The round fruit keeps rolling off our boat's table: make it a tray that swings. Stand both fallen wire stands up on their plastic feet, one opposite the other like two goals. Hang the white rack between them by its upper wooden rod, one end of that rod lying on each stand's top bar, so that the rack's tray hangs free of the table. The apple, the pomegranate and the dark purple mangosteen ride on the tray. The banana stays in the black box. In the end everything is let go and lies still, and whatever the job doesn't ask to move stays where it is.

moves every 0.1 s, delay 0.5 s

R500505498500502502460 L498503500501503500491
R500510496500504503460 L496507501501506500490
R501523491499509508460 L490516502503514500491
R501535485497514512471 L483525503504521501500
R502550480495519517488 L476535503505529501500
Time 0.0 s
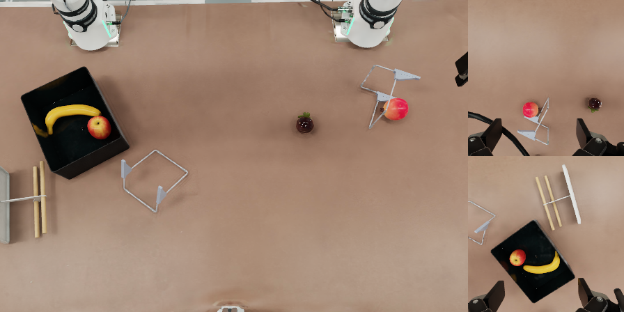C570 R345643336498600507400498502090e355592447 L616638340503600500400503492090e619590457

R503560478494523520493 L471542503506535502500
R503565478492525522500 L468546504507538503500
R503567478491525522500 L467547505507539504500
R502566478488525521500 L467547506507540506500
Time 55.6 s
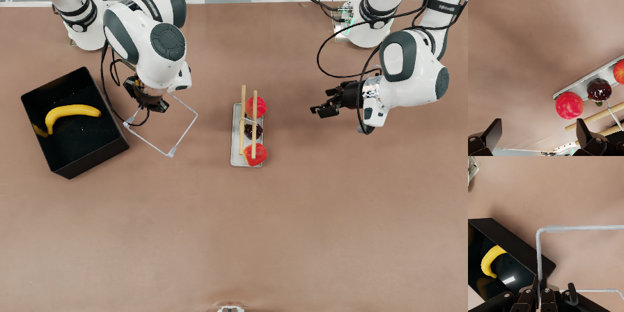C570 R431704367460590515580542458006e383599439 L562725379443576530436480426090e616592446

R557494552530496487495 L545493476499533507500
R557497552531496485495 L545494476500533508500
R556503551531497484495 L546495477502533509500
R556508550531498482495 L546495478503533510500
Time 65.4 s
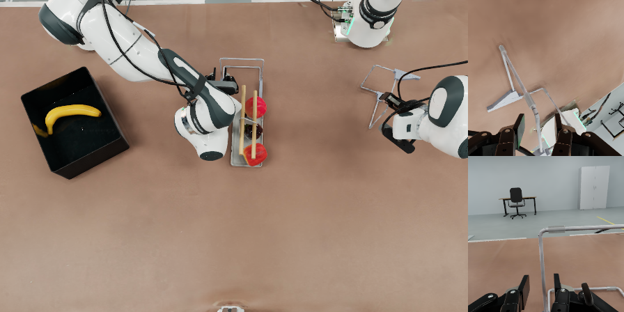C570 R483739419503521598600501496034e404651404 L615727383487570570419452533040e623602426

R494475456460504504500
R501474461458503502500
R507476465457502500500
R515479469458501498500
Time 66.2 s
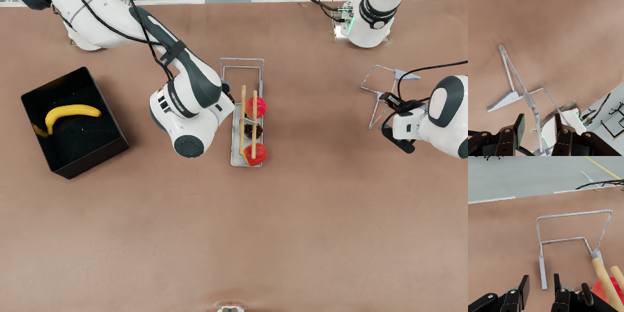C570 R483726389512565575599498485034e397627412 L615727383487570570419452533040e623602426

R517489474466499495500
R513494478471499496500
R510497481476499497500
R507498485482498498500
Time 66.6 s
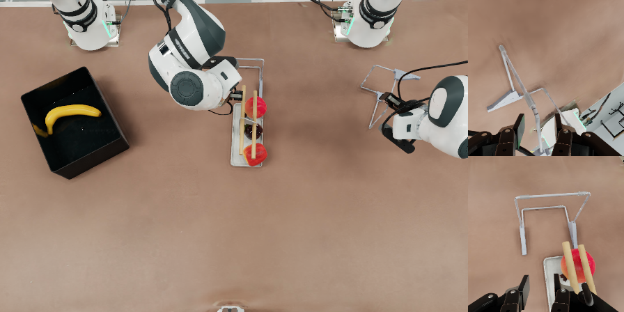C570 R491718381519588543598486486034e394612425 L615727383487570570419452533040e623602426

R507498488486498499500
R505497490490498500500
R504496491493499500500
R504496493495499500500
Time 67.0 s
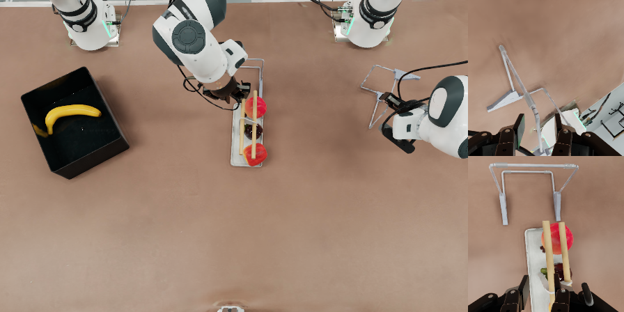C570 R497715375524596513597477491034e393606434 L615727383487570570419452533040e623602426

R504496493496499501500
R504496494496499501500
R504496494496498501500
R505496495496499500500
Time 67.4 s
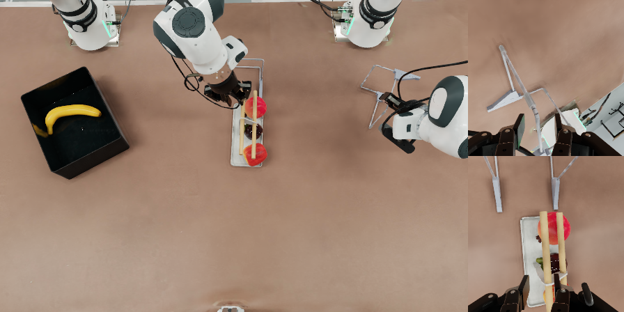C570 R498716373526596503596474494034e392604436 L615727383487570570419452533040e623602426

R505497496
R504498497
R502499498
R501500498
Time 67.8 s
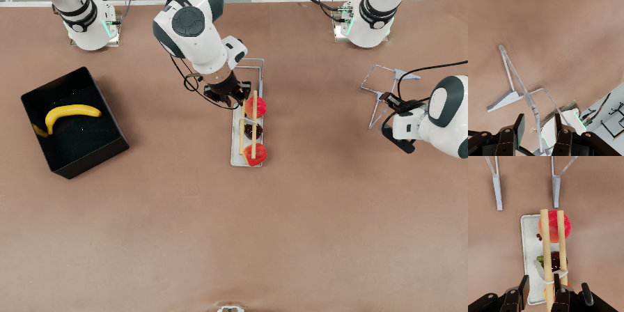C570 R497716372526597502597474495034e392604437 L615727383487570570419452533040e623602426

R501500498
hold
hold
hold
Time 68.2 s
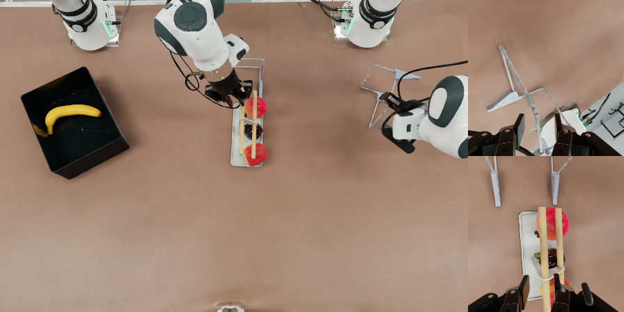C570 R498715372526597499597474496034e393604438 L615727383487570570419452533040e623602426

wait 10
R503507500501499500500
R505513501
R509524501501498500500
R513533501
R515537500
R516538498
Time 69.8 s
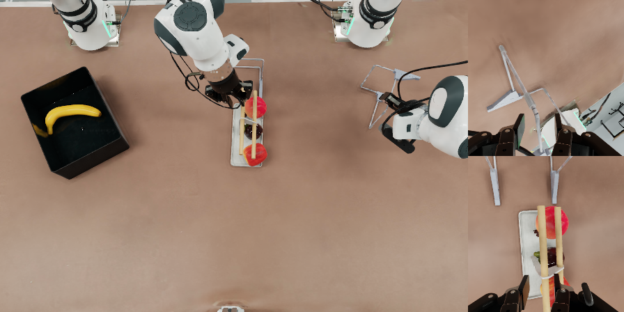C570 R499715371526597499596474496034e393604437 L615727383487570570419452533041e623602426

R514530498
R512521498
R509510498
R507502499
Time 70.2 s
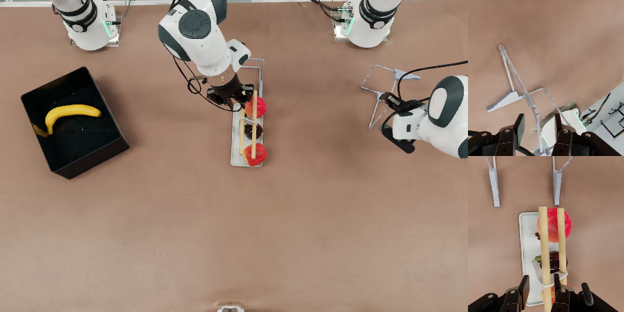C570 R499721372525597500597475496034e395607435 L615727383487570570419452533041e623602426

R505498499
R504497500
R502498500
hold
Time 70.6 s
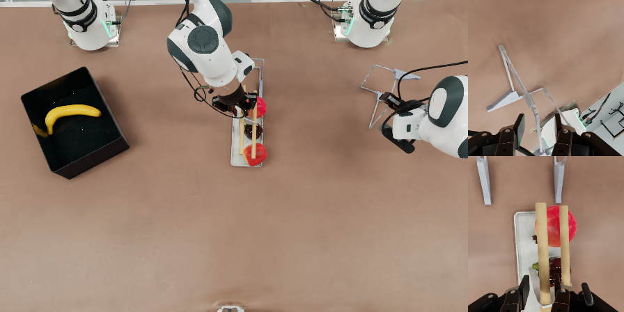C570 R502731372524597501597476496034e400611432 L615727383487570570419452533041e623602425

hold
hold
R498500501
R498500501
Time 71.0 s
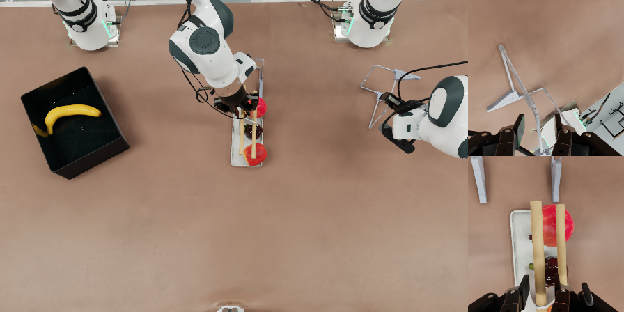C570 R504731372525597500597475497034e400612432 L615727383487570570419452533041e623602425

R498500501
R498500501
R498500501
R498500501
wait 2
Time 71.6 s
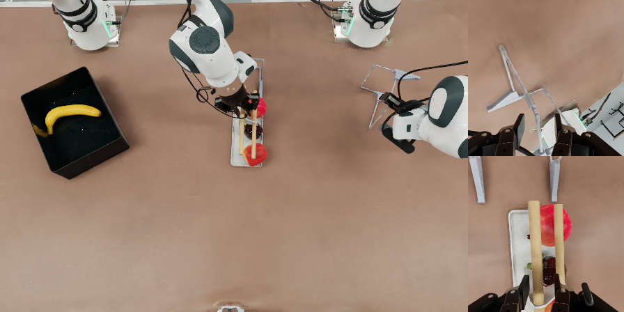C570 R504731371526597500597474497034e401612432 L615727383487570570419452533041e623602425

hold
hold
hold
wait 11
R500501500500499501466
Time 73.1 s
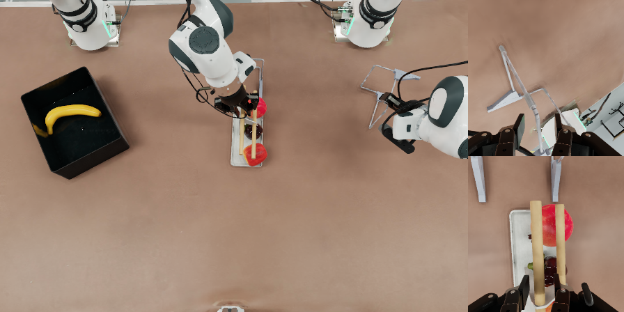C570 R504731372526597500597474498034e400612432 L615727383487570570419452533041e623602425

R500500500500499500466
R500500500500500500469
R500500500500500500486
R500500500500500500487
R500500500500500500487
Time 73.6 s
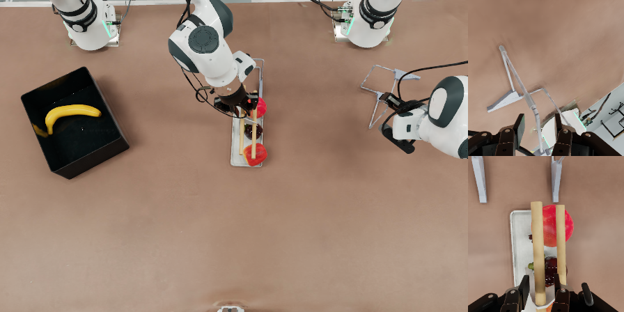C570 R503731372526597500597474498033e400612432 L615727383487570570419452533041e623602425

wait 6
R501497500
R501493500
R501487500
R501481500
R500479505501500504490
R499479509501500507490
R500480513501501510490
R503482515500503511490
R505483517500503512490
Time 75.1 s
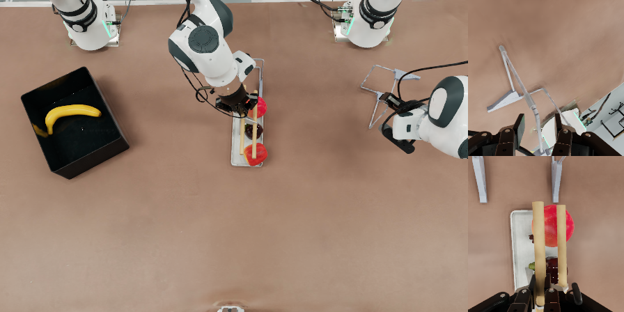C570 R504731372526597500597474498014e400611432 L615727383487570570419452533041e623602425

R506484516499504513490
R505484514499504513490
R505484512498504513490
R505486509498504512490
